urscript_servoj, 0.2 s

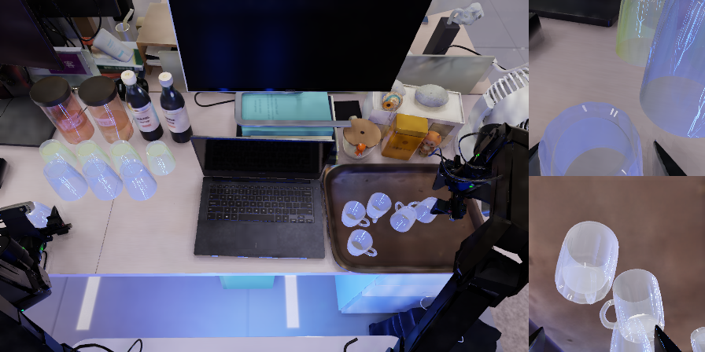R joints -28 120 109 -80 -10 82, 372 -459 104, 4 16 -99, -94 33 2, 65. L joints 38 115 28 70 22 6, 370 511 24, 92 24 -31, 26 -97 1, 65. Camera -4 -29 847, 51 -3 -86, -1 -100 2
servoj([-0.4970, 2.0891, 1.9068, -1.3922, -0.1821, 1.4243]) # right
rq_move(67) # right
servoj([0.6695, 2.0152, 0.4877, 1.2261, 0.3914, 0.1107]) # left
rq_move(66) # left

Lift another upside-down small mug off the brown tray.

servoj([-0.5143, 2.1060, 1.9212, -1.3943, -0.1830, 1.4200]) # right
rq_move(65) # right
servoj([0.6744, 2.0132, 0.4860, 1.2183, 0.4028, 0.1162]) # left
rq_move(59) # left
